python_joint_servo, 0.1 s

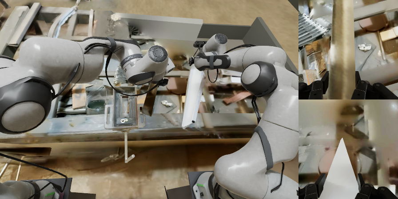R joints -23 51 20 -87 -25 156 6, 789 -470 306, 35 1 -94, 2 -100 -1, 62. L joints -29 35 -22 -95 35 140 -55, 523 -138 423, 32 -10 -94, -28 -96 1, 49. Camera -16 -14 1152, 51 -11 -85, -6 -99 9
right.servo_j([-0.399, 0.898, 0.345, -1.526, -0.430, 2.716, 0.104])
right.gripper.move(0.062)
left.servo_j([-0.513, 0.606, -0.381, -1.660, 0.603, 2.446, -0.958])
left.gripper.move(0.049)

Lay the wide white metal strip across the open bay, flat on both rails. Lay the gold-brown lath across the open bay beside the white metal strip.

right.servo_j([-0.357, 0.929, 0.370, -1.466, -0.434, 2.661, 0.048])
right.gripper.move(0.023)
left.servo_j([-0.680, 0.829, -0.301, -1.326, 0.623, 2.294, -1.142])
left.gripper.move(0.009)
